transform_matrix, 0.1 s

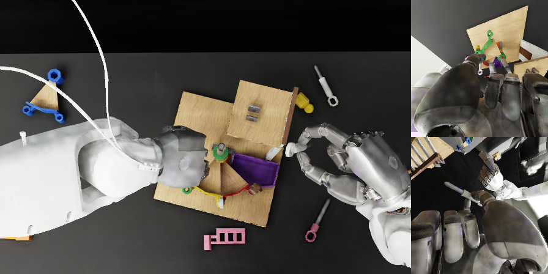R 392 -116 316, 27 85 -45, -94 15 -30, 10, tips -44 -85 192, -42 -102 192, -26 -77 96, -8 -80 90, 10 -86 79. L 375 80 217, 23 8 -97, 26 -97 -2, 18, tips -45 82 192, -43 107 192, -25 79 99, -6 81 93, 14 87 84. Camera 260 33 1030, 20 0 -98, 2 -100 0
right matrix: 0.189 -0.943 0.273 0.392 -0.502 0.146 0.853 -0.116 -0.844 -0.298 -0.446 0.316; gripper: 0.010; thumb: -0.044 -0.085 0.192; index: -0.042 -0.102 0.192; middle: -0.026 -0.077 0.096; ring: -0.008 -0.080 0.090; little: 0.010 -0.086 0.079
left matrix: 0.939 0.257 0.231 0.375 0.244 -0.966 0.083 0.080 0.244 -0.022 -0.969 0.217; gripper: 0.018; thumb: -0.045 0.082 0.192; index: -0.043 0.107 0.192; middle: -0.025 0.079 0.099; ring: -0.006 0.081 0.093; little: 0.014 0.087 0.084

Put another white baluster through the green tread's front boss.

right matrix: 0.189 -0.943 0.273 0.392 -0.502 0.146 0.852 -0.116 -0.844 -0.298 -0.446 0.316; gripper: 0.000
left matrix: 0.937 0.309 0.165 0.362 0.320 -0.947 -0.043 0.055 0.143 0.093 -0.985 0.231; gripper: 0.020; index: -0.043 0.106 0.191
